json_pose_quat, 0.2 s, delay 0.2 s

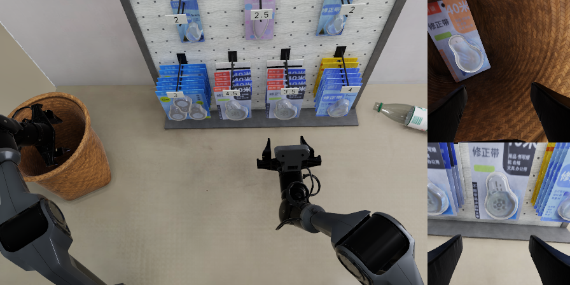R 442 -82 132, 97 6 -24, 7 -100 3, 82. L 415 541 200, 46 -1 -89, 85 29 44, 77. Camera 4 -2 927, 48 13 -87, 8 -99 -11
{"right": {"position": [0.442, -0.082, 0.132], "rotation": [0.011, -0.788, -0.035, -0.615], "gripper": 0.082}, "left": {"position": [0.415, 0.541, 0.200], "rotation": [0.193, 0.578, 0.780, 0.139], "gripper": 0.077}}

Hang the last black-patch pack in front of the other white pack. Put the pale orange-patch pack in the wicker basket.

{"right": {"position": [0.413, -0.084, 0.145], "rotation": [0.003, -0.803, -0.013, -0.596], "gripper": 0.083}, "left": {"position": [0.382, 0.540, 0.264], "rotation": [0.012, 0.847, 0.463, 0.261]}}
